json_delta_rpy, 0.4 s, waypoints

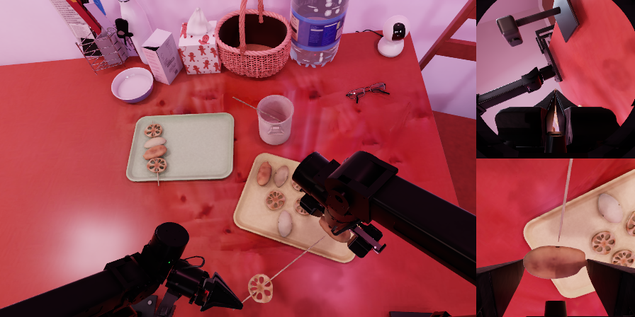R 201 -131 138, 7 -9 -99, 69 73 -2, 71. L 50 62 102, -33 -89 -30, 39 17 -91, 1. Camera 2 -4 778, 48 11 -87, 7 -99 -9

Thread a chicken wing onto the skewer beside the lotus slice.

{"right": {"position": {"x": -1.4, "y": 2.3, "z": -1.7}, "rotation": {"roll": 0.1, "pitch": 0.2, "yaw": 0.0}, "grip": 0.76}, "left": {"position": {"x": 0.4, "y": -0.2, "z": 0.4}, "grip": 0.00}}
